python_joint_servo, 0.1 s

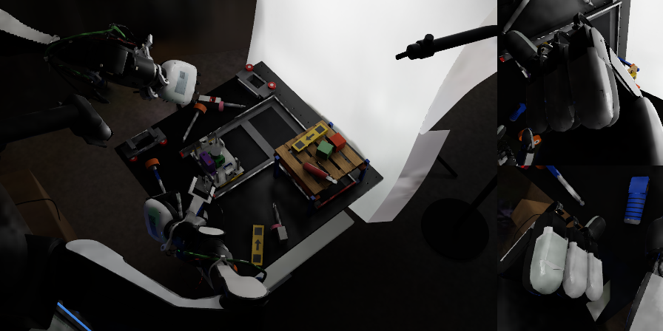R joints -47 -50 33 -88 28 -80, 256 -58 50, 40 6 -92, 47 -87 14, 45, tips 36 106 71, 37 36 77, 23 74 6, 39 72 -7, 54 70 -20. L joints -3 -50 35 34 58 58, 371 186 163, -29 19 -94, 79 -51 -35, 25, tips 36 -99 73, 36 -48 76, 19 -74 13, 34 -73 -1, 48 -73 -14. Camera 27 -540 1142, 33 39 -86, 76 -65 0
right.servo_j([-0.826, -0.881, 0.579, -1.534, 0.491, -1.396])
right.gripper.move(0.045)
right.move_thumb(0.036, 0.106, 0.071)
right.move_index(0.037, 0.036, 0.077)
right.move_middle(0.023, 0.074, 0.006)
right.move_ring(0.039, 0.072, -0.007)
right.move_little(0.054, 0.070, -0.020)
left.servo_j([-0.047, -0.867, 0.614, 0.601, 1.008, 1.017])
left.gripper.move(0.025)
left.move_thumb(0.036, -0.099, 0.073)
left.move_index(0.036, -0.048, 0.076)
left.move_middle(0.019, -0.074, 0.013)
left.move_ring(0.034, -0.073, -0.001)
left.move_little(0.048, -0.073, -0.014)

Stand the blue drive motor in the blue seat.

right.servo_j([-0.919, -0.943, 0.687, -1.234, 0.643, -1.690])
right.gripper.move(0.036)
right.move_thumb(0.036, 0.103, 0.071)
right.move_index(0.038, 0.039, 0.077)
left.gripper.move(0.031)
